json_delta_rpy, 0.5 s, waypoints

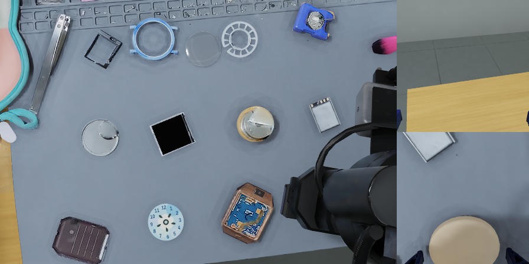R 245 -180 19, -1 0 -100, -16 -99 0, 68. L 538 228 214, 95 -12 -29, -12 -99 4, 103. Camera 310 8 703, 1 -8 -100, 1 -100 8

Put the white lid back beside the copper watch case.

{"right": {"position": {"x": 47.7, "y": 5.9, "z": 79.5}, "rotation": {"roll": -0.1, "pitch": -0.3, "yaw": 0.3}, "grip": 1.00}}
